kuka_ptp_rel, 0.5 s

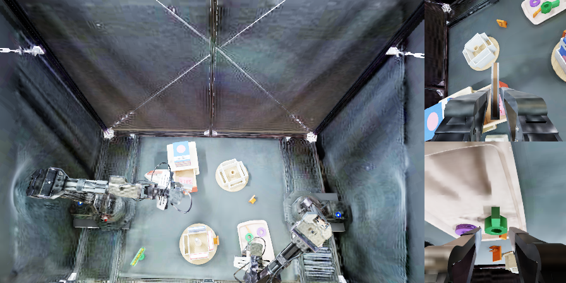R joints 46 27 9 -23 87 153, -182 -186 53, 63 -8 -77, 14 99 1, 30. L joints -1 -27 37 23 42 4, 51 125 241, 24 -62 -74, -89 16 -42, 10. Camera -224 9 1256, 44 -1 -90, 1 -100 2

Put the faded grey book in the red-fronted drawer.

R: GRIP(29.8)
L: PTP_REL {A1 -1.23, A2 2.44, A3 4.40, A4 15.14, A5 -1.21, A6 -19.42}
L: GRIP(0.0)
